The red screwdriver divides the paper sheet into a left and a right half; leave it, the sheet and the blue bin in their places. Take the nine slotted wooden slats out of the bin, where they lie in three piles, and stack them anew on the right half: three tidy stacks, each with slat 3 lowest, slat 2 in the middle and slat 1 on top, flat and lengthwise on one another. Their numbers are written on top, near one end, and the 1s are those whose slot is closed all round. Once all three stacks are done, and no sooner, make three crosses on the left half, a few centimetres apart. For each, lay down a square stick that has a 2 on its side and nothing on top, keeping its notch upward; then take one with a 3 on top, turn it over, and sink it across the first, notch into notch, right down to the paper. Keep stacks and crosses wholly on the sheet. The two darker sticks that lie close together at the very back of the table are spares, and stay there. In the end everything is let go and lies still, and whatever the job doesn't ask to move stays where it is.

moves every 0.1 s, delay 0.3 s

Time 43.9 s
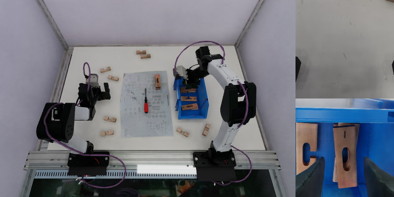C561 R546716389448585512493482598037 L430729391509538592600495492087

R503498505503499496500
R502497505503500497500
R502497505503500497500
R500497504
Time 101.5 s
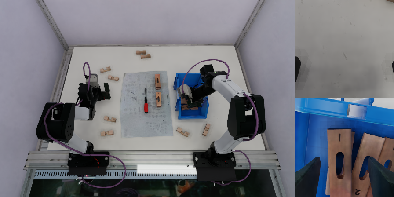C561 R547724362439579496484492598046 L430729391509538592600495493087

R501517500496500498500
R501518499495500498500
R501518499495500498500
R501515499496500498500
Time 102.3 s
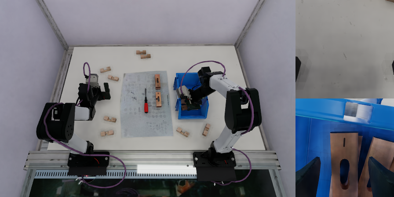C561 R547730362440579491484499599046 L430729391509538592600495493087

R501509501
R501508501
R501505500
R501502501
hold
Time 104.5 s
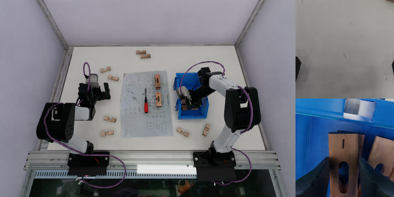C561 R548727361441580491484499599028 L430729391509538592600495493087

R488414498499516500490
R481434497495529500490
R475446500494538500490
R470462507495547500490
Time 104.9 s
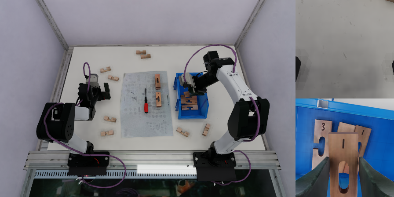C561 R547703368440580503486486598028 L430729391509538592600495493087

R468469517497554501490
R463479528501559502490
R459486534503563504490
R456499538505564506490
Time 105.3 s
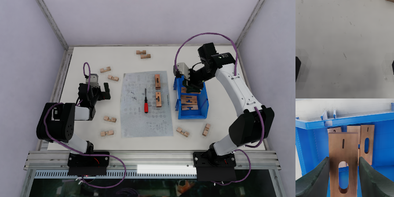C561 R539691366448584515520495598028 L430729391509538592600495493087

R455512539505563509490
R457529540505562509490
R458537540505560510490
R463542538508557510490
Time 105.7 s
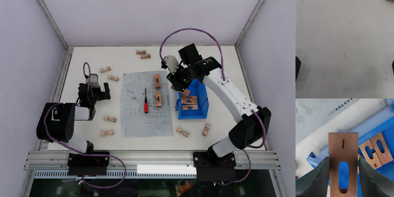C561 R526692370463585537565495576028 L430729391509538592600495493087

R466544536511555510490
R475544531512547509490
R480542527513540509490
R486532523512528508490
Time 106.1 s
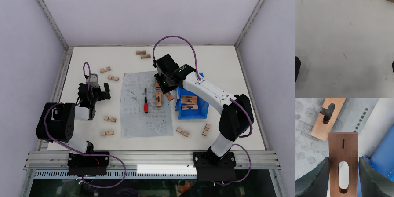C561 R515710376485586548593496537028 L430729391509538592600495493087

R489523521512519508490
R489512520511512507490
R490507518511508506490
R490501516509505505490
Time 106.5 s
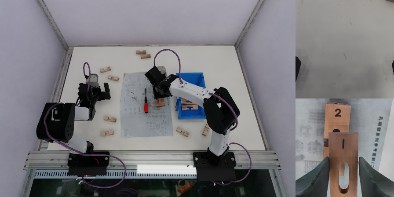C561 R513726378499585553599496509028 L430729391509538592600495493087

R491497514508504504490
R492493513508503503490
R492492512507503503490
R493493511507503502490
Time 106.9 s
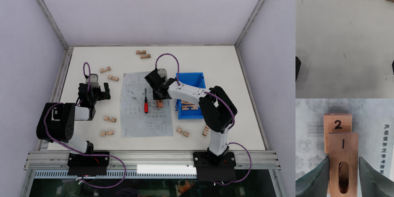C561 R512730379499583555600498505028 L430729391509538592600495493087

R494493510506503502490
R495494509506503502490
R496495508504502502490
R497496505503501501490
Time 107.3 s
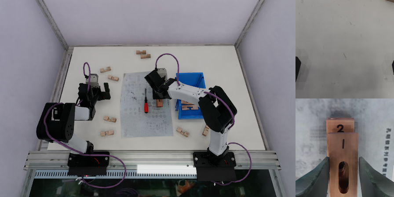C561 R512729381499582557600499504028 L430729391509538592600495493087

R498498502
R498499500
hold
hold
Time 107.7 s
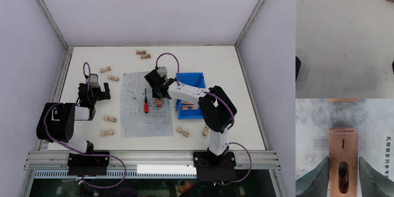C561 R511728383499580561600500501028 L430729391509538592600495493087

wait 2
R500502500
R501505500498500499490
R501507499
R501507499
R500503499
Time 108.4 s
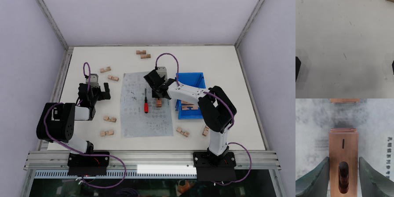C561 R511728383499579561600500501028 L430729391509538592600495493087

hold
R500500500499500500514
R500500500499500500513
R500500500499500500513
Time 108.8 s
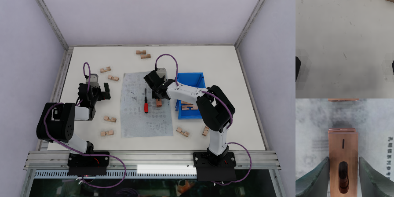C561 R511730383500580560600499501028 L430729391509538592600495493087

hold
R498490501501499502500
R497481501503499503500
R497461501506496506500
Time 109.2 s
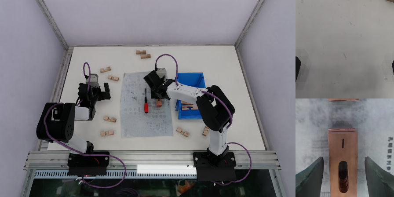C561 R511730383500580560600499501040 L430729391509538592600495493087

R498440502508492509500
R505424499508480508500
R511418494506467506500
R525430487502457501500
R534446479499450496500
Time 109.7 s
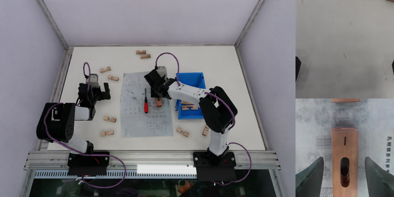C561 R510724383496578562600502504040 L430729391509538592600495493087

R539462470498445493500
R540471464497442493500
R540479460498439495500
R540485458499438497500
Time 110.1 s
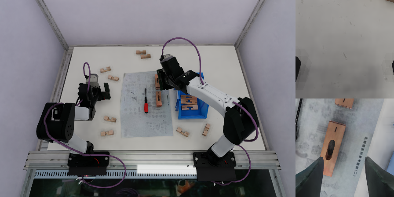C561 R520702381471576559592504539040 L430729391509538592600495493087

R535494458500438500500
R530501458501438503500
R522511461502441506500
R517520464502443508500
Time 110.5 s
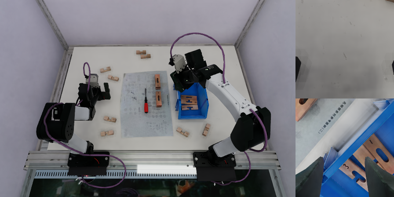C561 R537699374454581537564501577040 L430729391509538592600495493087

R507537471502450508500
R502549474501457509500
R496548478501469509500
R493542482500480508500
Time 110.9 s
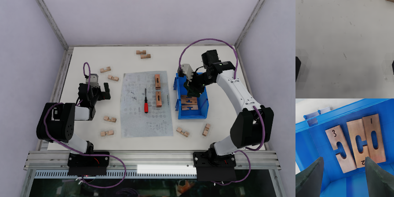C561 R546703368444581515527501596040 L430729391509538592600495493087

R492523489501489508500
R491509495502494509500
R491501495501496508500
R491500493499497508500
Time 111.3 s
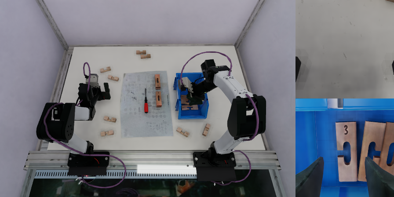C561 R548718363442581498500503600040 L430729391509538592600495493087

R492500490497498508500
R492500489496498508500
R493500490496499507500
R495499492497499505500
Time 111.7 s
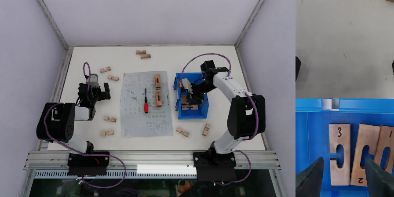C561 R548719364440580499496499600040 L430729391509538592600495493087

R496499494498500503500
R498500496
R500500497
hold
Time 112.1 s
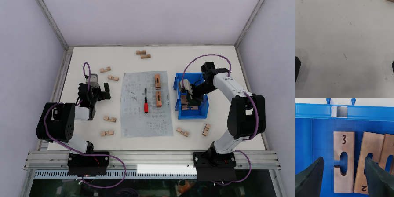C561 R546719362436577497495500600040 L430729391509538592600495493087

hold
hold
hold
hold
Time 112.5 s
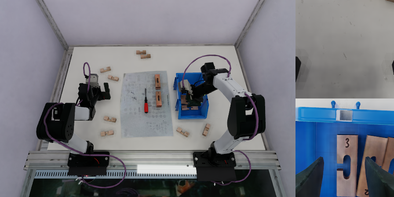C561 R546720361435576496495501600040 L430729391509538592600495493087

R501509501
R501517501500502500500
R501522501
R501522504501503500500
R500515508502502500500
R500513510503502500500
R500512510504501500500
R500513509504501500500
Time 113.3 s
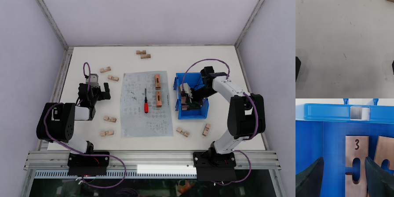C561 R546725359435576495496503600040 L430729391509538592600495493087

R500514508504501500500
R500513509504501500500
R500513509504501500500
R500511509504501500500
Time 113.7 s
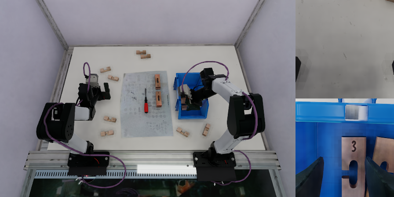C561 R546728360435576497496501600040 L430729391509538592600495493087

R500508508503501500500
R500506507
R500504507
R500504505
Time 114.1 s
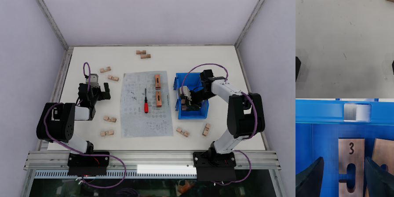C561 R546730361435576499496498600040 L430729391509538592600495493087

R500504505
R500504504
R500503503
hold
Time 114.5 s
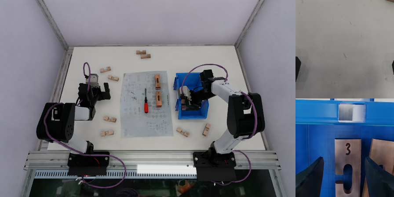C561 R546731361435576500497497600040 L430729391509538592600495493087

hold
hold
hold
hold
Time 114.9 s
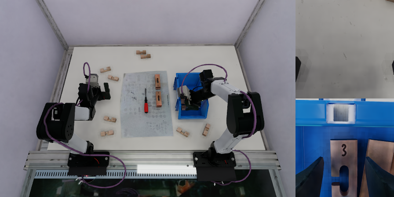C561 R546731363435576501497496600040 L430729391509538592600495493087

R501503498499500499500
R501506497497500499500
R501508496496500499500
R501510496496500499500
R501507497497500499500
R501504498
hold
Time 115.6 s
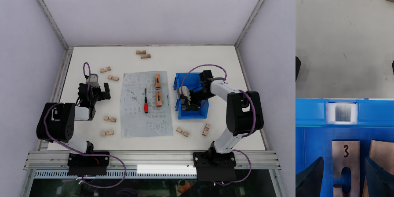C561 R546733362435576499497499600040 L430729391509538592600495493087

hold
hold
R501501500499500499460
R501501500499500499460
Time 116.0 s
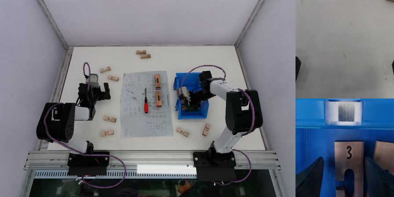C561 R546734361435576498497501600040 L430729391509538592600495493087

R500500500500500499473
R501501500500500499473
R501501500500500499473
R500491501501500500490
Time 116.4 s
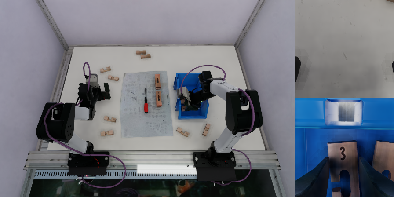C561 R546734361435576498497501600028 L430729391509538592600495493087

R500481502503500500490
R500457505507500500490
R500432508511500501490
R498407512513500501490
R498394511512500502490
R494399501505506501490
R491408491499513501490
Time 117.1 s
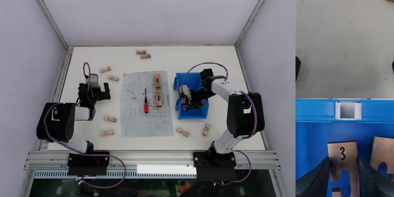C561 R546726362436577501498497600028 L430729391509538592600495493087

R484428483496525501490
R479440482496534501490
R474456484496543502490
R472465493498550503490
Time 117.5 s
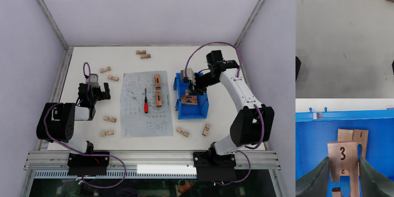C561 R544695367436576513507489599028 L430729391509538592600495493087

R468483500499556505490
R465498502498560506490
R463515503499562507490
R462522507501563509490
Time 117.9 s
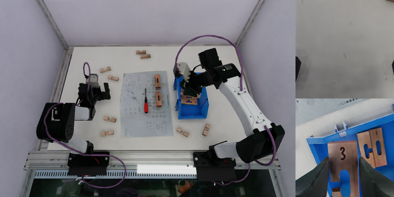C561 R534685359445578530541494591028 L430729391509538592600495493087

R464533510504561510490
R465541513506559510490
R469550514508555509490
R471555514510551509490
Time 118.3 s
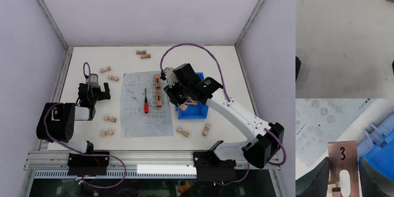C561 R523694353463582543574498567028 L430729391509538592600495493087

R478552515512542509490
R483548516513535509490
R488535518513525509490
R489524518513517509490
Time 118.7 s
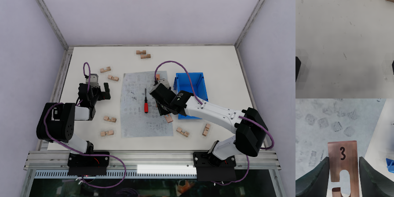C561 R514718351491584554597495524028 L430729391509538592600495493087

R490513517512510508490
R490507515511506507490
R492500514510504505490
R493495513509503504490
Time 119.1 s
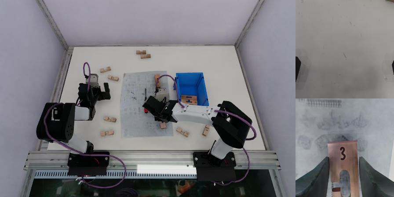C561 R514732352500582558600497505028 L430729391509538592600495493087

R495492511508502503490
R496491510507502502490
R497492509507502502490
R497492508507502501490
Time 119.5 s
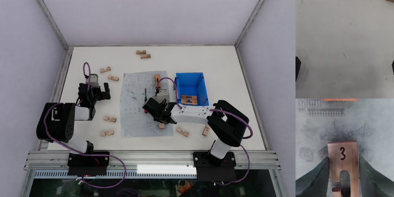C561 R512734353499580560600500503028 L430729391509538592600495493087

R498493507506501501490
R498494505504501501490
R499496503
R500497501
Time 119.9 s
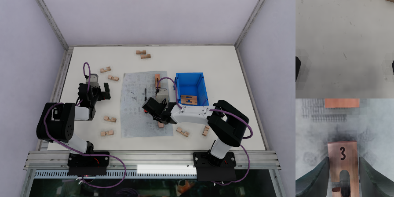C561 R512733355499578563600500502028 L430729391509538592600495493087

R500498500
hold
hold
hold
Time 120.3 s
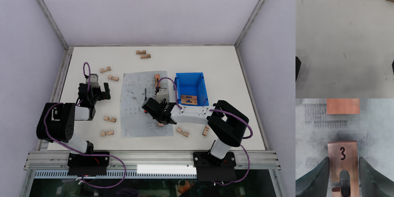C561 R512733356499576565600500501028 L430729391509538592600495493087

hold
R501500499500502501490
R502501499500505501490
R502503499499505500490
R503504499499504498490
R504506499498502497490
R503507499498501496490
R502506499499501496490
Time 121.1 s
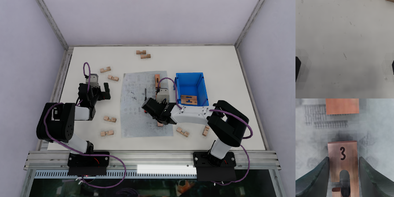C561 R512733355500576565600502498028 L430729391509538592600495493087

R502506499499501496490
R502506500499500496519
R501506500499500497519
R501505500499500497518
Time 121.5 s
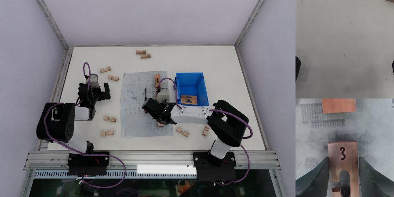C561 R512733355501576565600502497028 L430729391509538592600495493087

R501504500499500497500
R499493502500500500500
R495482503502500504500
R493459506504497507500
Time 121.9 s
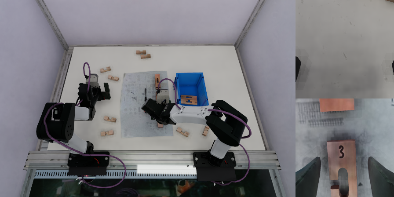C561 R513735355503577564600499497046 L430729391509538592600495493087

R493440507505494509500
R499423510502483507500
R504418512499472503500
R520431513495462496500
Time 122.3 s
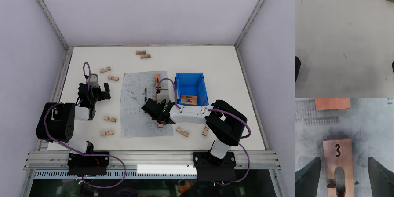C561 R513730355502576564600500498046 L430729391509538592600495493087

R531445510493454491500
R539461507492448489500
R541467505492444490500
R540473505493441493500
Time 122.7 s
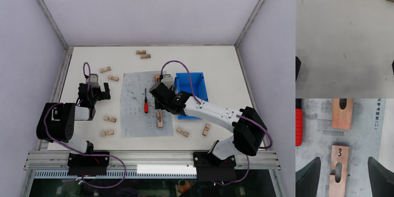C561 R518707362486576564598502519046 L430729391509538592600495493087

R537478504495439495500
R533489501496438498500
R529501500496437500500
R523517499495438502500
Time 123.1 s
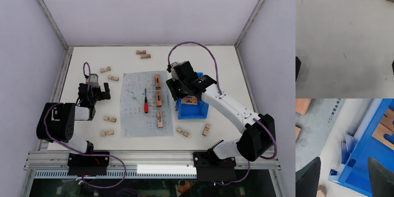C561 R536699368473583548583495556046 L430729391509538592600495493087

R518526498495440504500
R508537496497447507500
R500544495499454510500
R492540495502467511500
